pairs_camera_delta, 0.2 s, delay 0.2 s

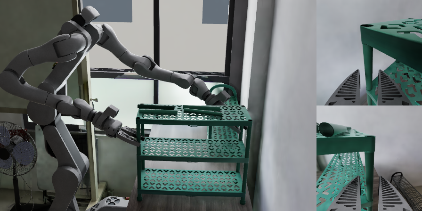R -88 165 1664, 88 45 -14, -31 32 -89, 52. L 425 119 1813, 63 66 -42, -70 25 -66, 52. Camera 1049, 0 -94 -34

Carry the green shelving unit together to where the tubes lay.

R: position x=-44 y=-22 z=+7 rotation rx=+0.0 ry=-0.1 rz=+0.1 grip=+1 | L: position x=-42 y=-39 z=+33 rotation rx=+0.1 ry=-0.5 rz=+0.4 grip=+1
